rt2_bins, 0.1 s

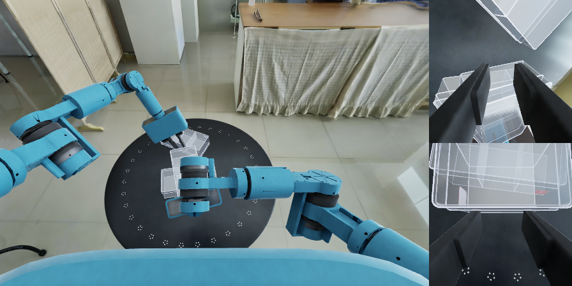R 366 66 97, 46 10 -88, 27 -96 3, 42. L 593 136 102, -17 -39 -91, 25 -91 34, 23. Base. Head 0 50. Camera 64 -3 730, 66 0 -75, 0 -100 0

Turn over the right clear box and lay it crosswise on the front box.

0 126 125 129 128 127 129 108 129 128 129 128 125 128 175 128 128 128 128 128
